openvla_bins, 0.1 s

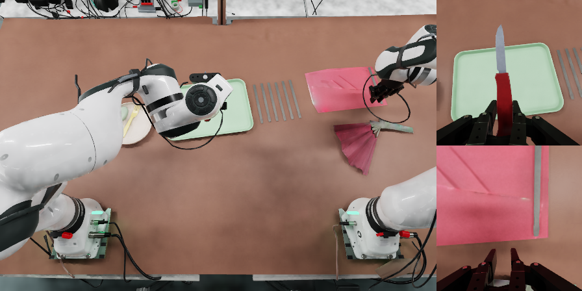R 666 -195 1097, 3 43 90, 99 -10 1, 25. L -37 -137 926, 0 -11 99, 100 -1 -1, 27. Camera 1028, -1 -36 -93

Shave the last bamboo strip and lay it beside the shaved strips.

134 128 129 130 128 128 70 128 128 128 128 128 128 0
